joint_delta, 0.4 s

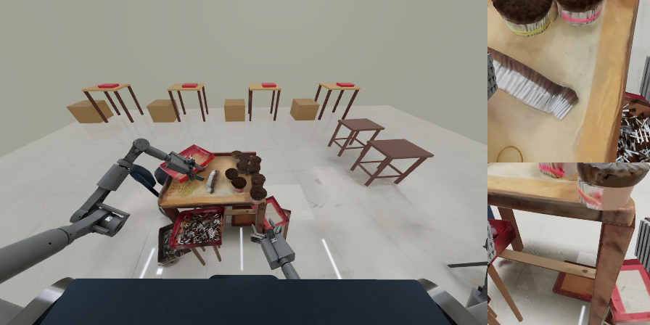R joints -114 103 38 -97 89 -40 -93, 367 -84 83, 88 29 -37, 32 -95 0, 81. L joints 44 82 -86 -76 -60 84 42, 605 237 177, 20 -64 -74, -95 -31 1, 81. Torso joints 129. Base. Camera 58 2 745, 75 0 -66, 0 -100 0

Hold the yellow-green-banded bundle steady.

B518492498
